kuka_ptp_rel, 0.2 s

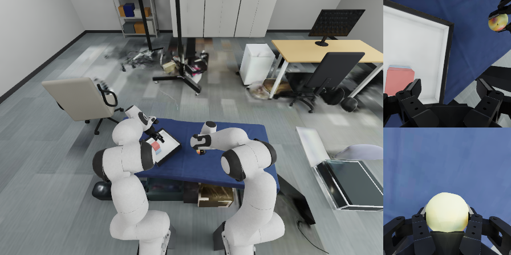R joints 11 25 10 -122 13 148 37, 545 -26 86, -1 19 -98, -96 -28 -4, 50. L joints 2 18 11 -111 -30 110 16, 555 278 201, -14 -46 -88, -50 -73 46, 85. Camera -94 12 1149, 64 2 -77, 3 -100 -1

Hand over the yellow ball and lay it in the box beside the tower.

R: PTP_REL {A1 -6.33, A2 -0.59, A3 4.30, A4 0.06, A5 10.67, A6 -3.14, A7 -9.06}
R: GRIP(9.8)
L: PTP_REL {A1 1.13, A2 0.63, A3 -1.03, A4 -0.49, A5 -5.30, A6 -3.17, A7 -0.50}
